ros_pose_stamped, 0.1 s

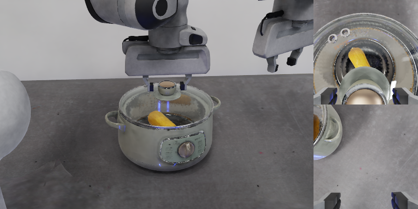R 340 -286 245, 0 0 -100, 51 -86 0, 59. L 369 -17 183, 0 0 -100, 0 -100 0, 67. Camera -318 59 506, 88 -7 -48, -7 -100 0
right_pose: {position: {x: 0.3403, y: -0.2862, z: 0.2447}, orientation: {x: -0.964, y: -0.265, z: 0.000, w: 0.002}}
right_gripper: {position: 0.0593}
left_pose: {position: {x: 0.3688, y: -0.0171, z: 0.1833}, orientation: {x: 1.000, y: 0.001, z: -0.001, w: 0.001}}
left_gripper: {position: 0.0671}

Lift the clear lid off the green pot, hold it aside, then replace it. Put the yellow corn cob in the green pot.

right_pose: {position: {x: 0.3403, y: -0.2862, z: 0.2447}, orientation: {x: -0.964, y: -0.265, z: 0.000, w: 0.003}}
right_gripper: {position: 0.0601}
left_pose: {position: {x: 0.3680, y: -0.0165, z: 0.1837}, orientation: {x: 1.000, y: 0.000, z: -0.001, w: 0.000}}
left_gripper: {position: 0.0690}
